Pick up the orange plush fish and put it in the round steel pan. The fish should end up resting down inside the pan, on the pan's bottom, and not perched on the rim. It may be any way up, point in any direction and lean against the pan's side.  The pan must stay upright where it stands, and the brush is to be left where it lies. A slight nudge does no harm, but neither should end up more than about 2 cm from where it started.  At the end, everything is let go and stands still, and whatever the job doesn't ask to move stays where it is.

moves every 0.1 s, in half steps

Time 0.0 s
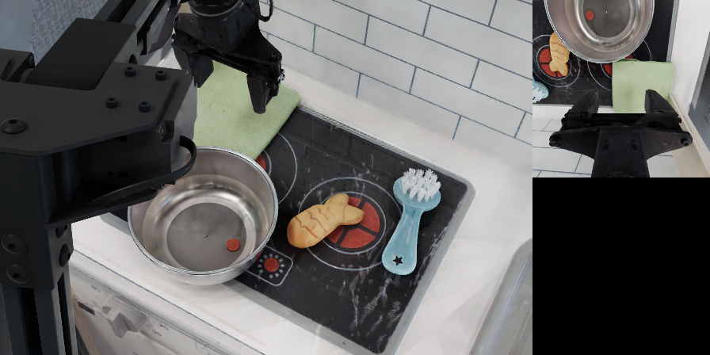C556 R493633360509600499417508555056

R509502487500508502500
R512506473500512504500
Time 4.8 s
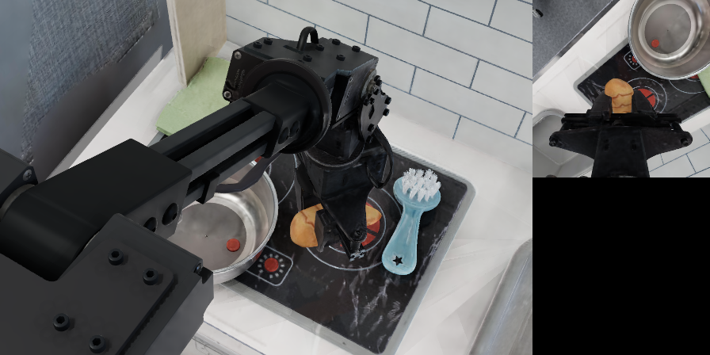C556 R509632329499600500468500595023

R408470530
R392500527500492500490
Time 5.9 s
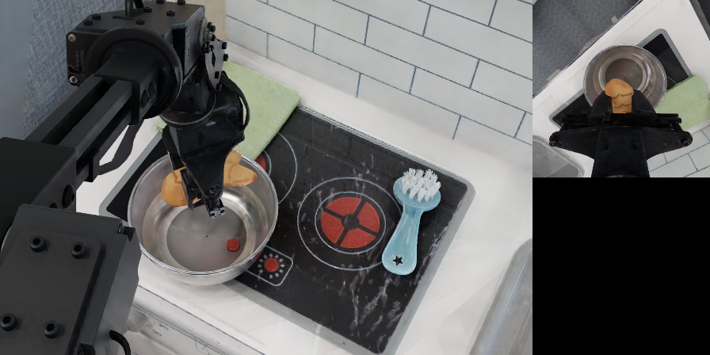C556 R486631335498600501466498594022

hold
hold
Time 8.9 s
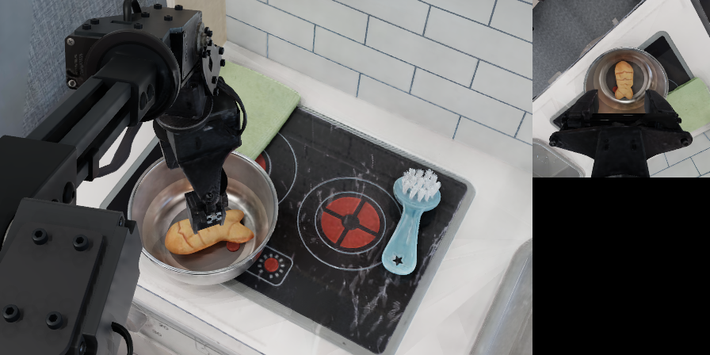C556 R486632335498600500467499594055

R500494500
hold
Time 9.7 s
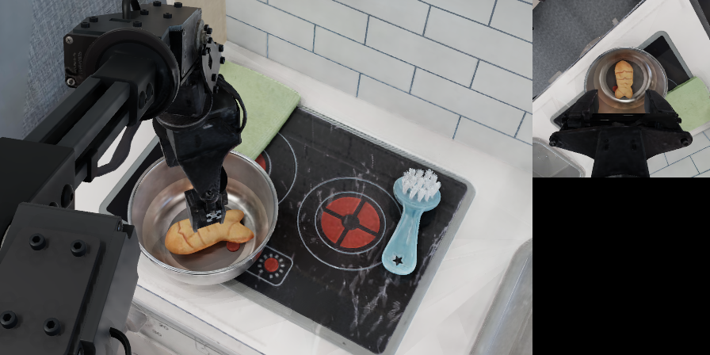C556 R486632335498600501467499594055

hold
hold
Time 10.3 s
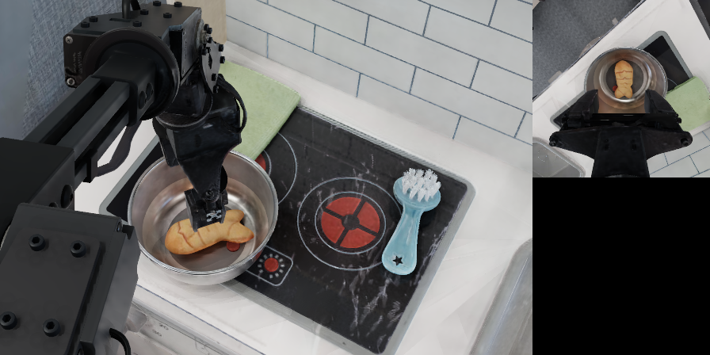C556 R486632335498600501467499594055

done
